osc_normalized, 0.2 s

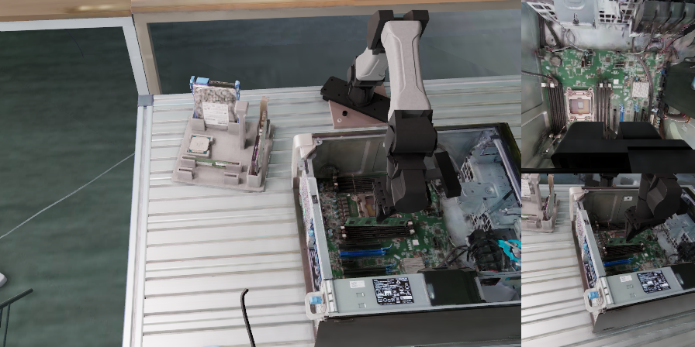R 361 196 105, -7 15 -99, 81 59 3, 0. Camera 1035 308 1119, -51 -30 -80, -50 86 0

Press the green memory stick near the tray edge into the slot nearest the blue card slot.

[-0.005, 0.021, -0.031, -0.011, -0.019, 0.002, 1.00]
